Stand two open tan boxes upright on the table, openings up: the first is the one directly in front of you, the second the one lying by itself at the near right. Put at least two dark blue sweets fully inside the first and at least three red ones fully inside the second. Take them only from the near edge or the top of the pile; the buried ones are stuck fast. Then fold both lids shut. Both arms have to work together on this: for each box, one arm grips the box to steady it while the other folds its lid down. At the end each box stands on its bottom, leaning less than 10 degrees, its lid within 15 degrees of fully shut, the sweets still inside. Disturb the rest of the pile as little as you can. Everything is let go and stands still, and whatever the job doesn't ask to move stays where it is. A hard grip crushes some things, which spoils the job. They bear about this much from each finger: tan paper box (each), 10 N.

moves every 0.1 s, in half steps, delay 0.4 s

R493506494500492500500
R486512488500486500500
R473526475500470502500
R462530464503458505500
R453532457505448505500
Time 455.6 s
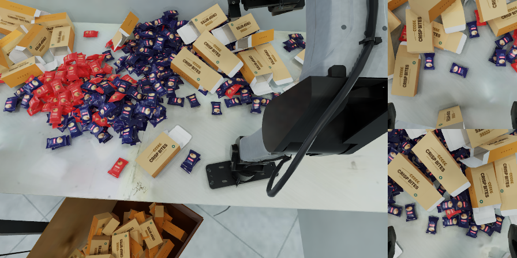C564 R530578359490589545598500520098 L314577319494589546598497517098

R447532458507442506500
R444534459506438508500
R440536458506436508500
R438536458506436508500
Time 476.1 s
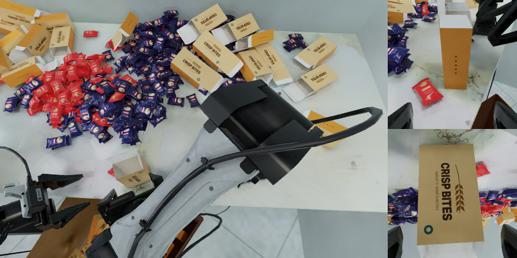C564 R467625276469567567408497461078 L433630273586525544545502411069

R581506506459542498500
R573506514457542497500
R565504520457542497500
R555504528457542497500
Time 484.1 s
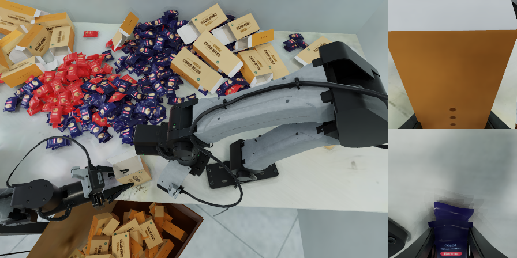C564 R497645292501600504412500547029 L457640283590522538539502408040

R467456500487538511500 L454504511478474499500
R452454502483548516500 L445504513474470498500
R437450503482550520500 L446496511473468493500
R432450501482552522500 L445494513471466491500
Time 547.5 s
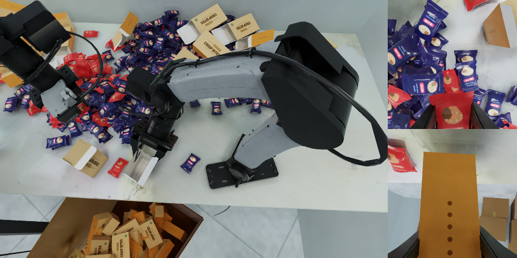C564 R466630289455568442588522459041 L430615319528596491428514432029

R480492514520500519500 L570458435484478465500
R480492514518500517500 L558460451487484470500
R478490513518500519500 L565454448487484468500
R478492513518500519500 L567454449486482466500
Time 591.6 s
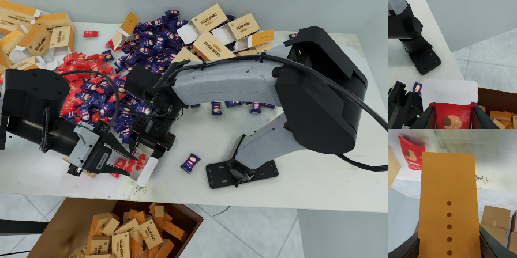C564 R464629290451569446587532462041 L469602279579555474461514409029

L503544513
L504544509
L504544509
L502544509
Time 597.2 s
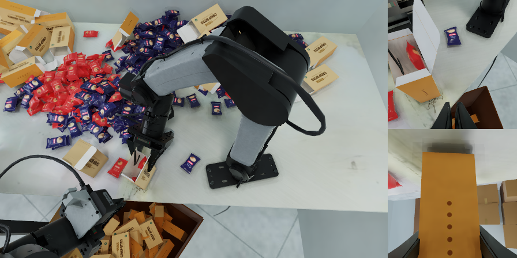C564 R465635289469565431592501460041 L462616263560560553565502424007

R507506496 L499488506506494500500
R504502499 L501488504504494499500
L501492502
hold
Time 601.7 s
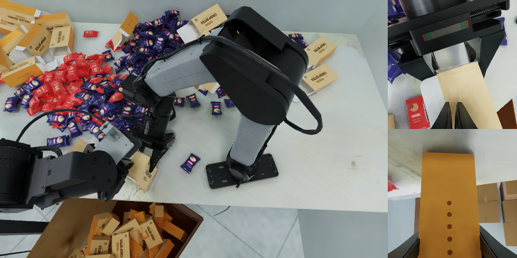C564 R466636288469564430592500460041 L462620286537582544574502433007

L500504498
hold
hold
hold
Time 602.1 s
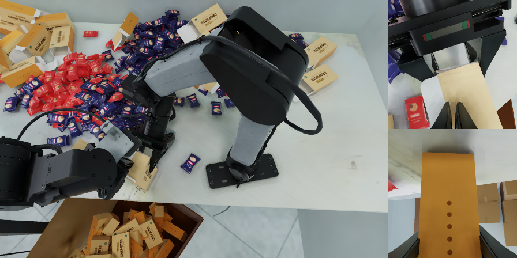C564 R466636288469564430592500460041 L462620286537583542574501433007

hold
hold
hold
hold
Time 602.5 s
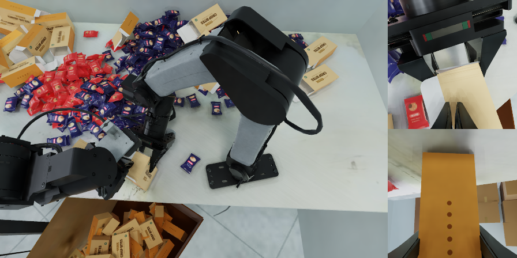C564 R466636288469564430592500460041 L462620286537583542574500433007

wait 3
L497484497
L495464495
L489436487500502500540
L484410483500500498540
L479406484503500497526
R500500500500500500528 L472402479
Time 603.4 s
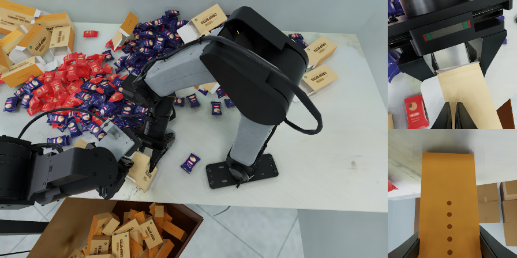C564 R466636288469564430592500460041 L462620286536583541575500433007

R500500500500500500528 L465398475
R498500500500500502516 L465394477
L466394481
L468420490
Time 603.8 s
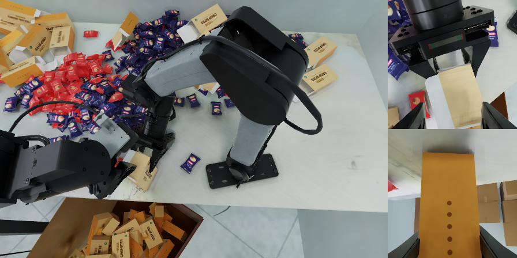C564 R466636288469564430592500460046 L462612285536584540575500433049

R496498499 L470442497
R500486508 L475458502506498500500
R504476517 L481458503505498495500
R512456536 L487456503506498493500
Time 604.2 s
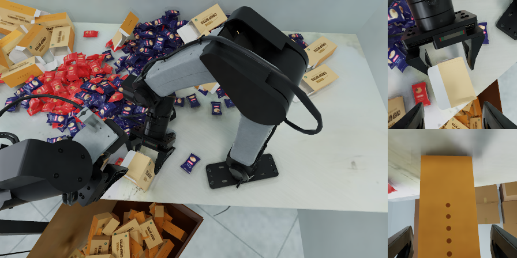C564 R466636288470565430592499460068 L460602281537584539574499433050

R516438551 L493462502506498491500
R514446541 L497476503503500495500
R521448530 L501492502
R526452521499494498500 L503504503
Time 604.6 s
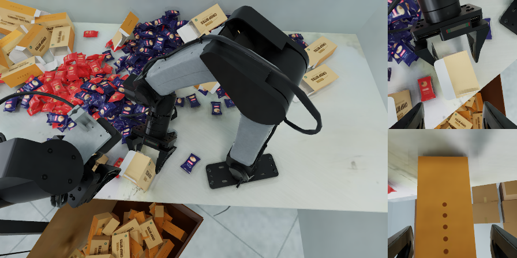C564 R467635289470565430591498459068 L457599281534585540574501433050

R521450522499494498500 L503508503
R519454523 L503510503
R517460515 L504508501
R515466512 L504508499
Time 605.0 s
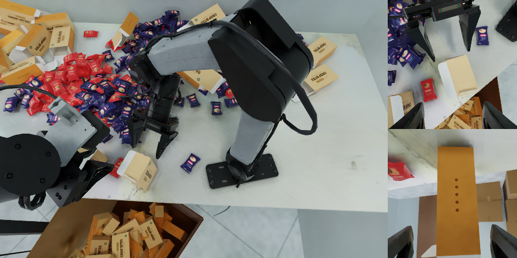C564 R468627297467564431591501458068 L456594281537583542575500433050

R514468510 L504508499
R511476507 L504510499
R509478506 L504510501
R506480508 L504510499
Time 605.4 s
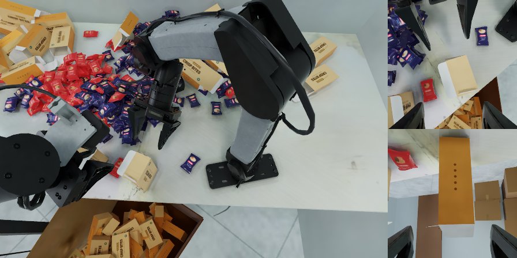C564 R470621301467564430591501458068 L456594281537583542575500433050

R505478512 L504508499
R505478512 L504508499
R506480508 L502506499
R505486505
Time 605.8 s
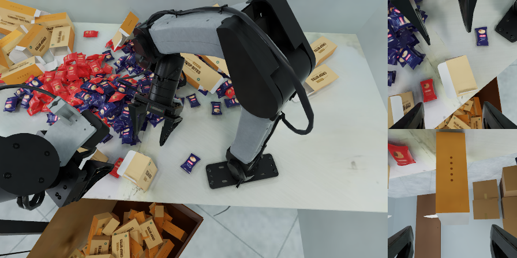C564 R471618302468564430591500459068 L456594281538583542575500433050

R505490503
R503492505
R501492504
R501492504
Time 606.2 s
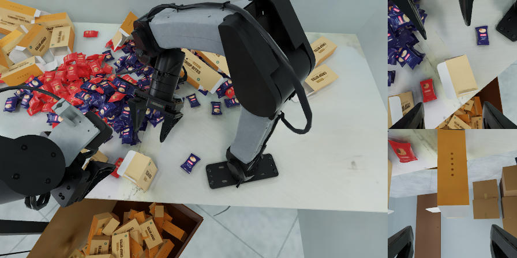C564 R472616303468564430591500459068 L457595281537583541574500433050

R501494504
R501496502
hold
hold
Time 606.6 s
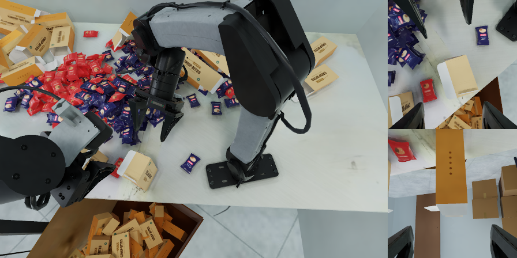C564 R472615303469564430591500460068 L457595281537583541574500433050

hold
hold
hold
hold
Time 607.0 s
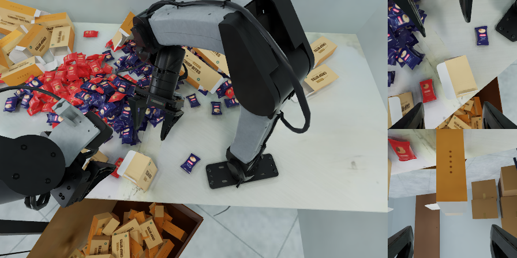C564 R472615303469564430592500460068 L457595281537583541574500433050

hold
hold
hold
hold
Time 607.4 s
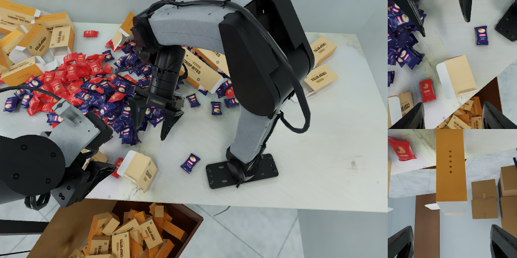C564 R472615303469564429592500460068 L457595281537583541574500433050

hold
hold
hold
hold
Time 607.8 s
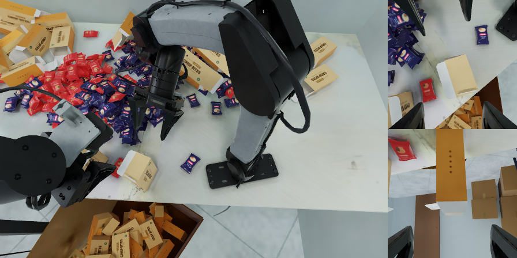C564 R472615303469564429592500460068 L457596281537583541574500433050

done
